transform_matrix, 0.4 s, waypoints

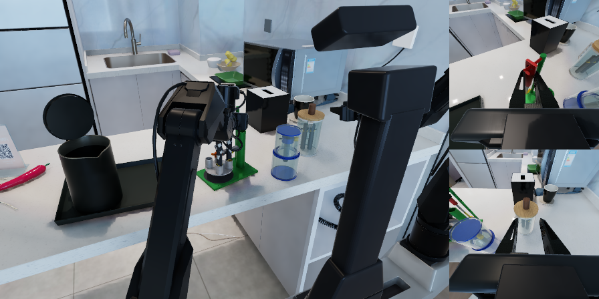R 351 -315 208, 97 0 -26, 0 -100 0, 41. L 496 -18 170, 83 -49 -28, -51 -86 -1, 16. Camera -278 333 533, 80 -34 -49, -39 -92 0
right matrix: 0.258 -0.002 0.966 0.351 0.000 -1.000 -0.002 -0.315 0.966 0.001 -0.258 0.208; gripper: 0.041
left matrix: 0.237 -0.511 0.826 0.496 -0.147 -0.860 -0.490 -0.018 0.960 -0.005 -0.279 0.170; gripper: 0.016

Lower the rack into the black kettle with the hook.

right matrix: 0.257 -0.001 0.967 0.352 0.002 -1.000 -0.002 -0.315 0.967 0.002 -0.257 0.208; gripper: 0.042
left matrix: 0.241 -0.512 0.825 0.492 -0.146 -0.859 -0.490 0.001 0.959 -0.003 -0.282 0.179; gripper: 0.000
